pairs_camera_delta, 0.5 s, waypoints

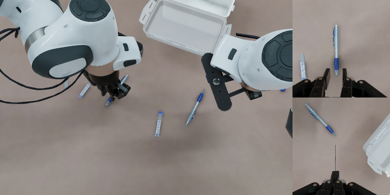R 235 -58 739, 11 -1 99, -33 -94 3, 1. L -105 -10 833, -1 43 90, 86 46 -20, 28. Camera 799, 1 -43 -90

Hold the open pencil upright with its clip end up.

R: position x=+0 y=+0 z=+1 rotation rx=-0.1 ry=+0.0 rz=-0.2 grip=-1 | L: position x=+10 y=-15 z=+17 rotation rx=+0.4 ry=+0.0 rz=-0.3 grip=+1
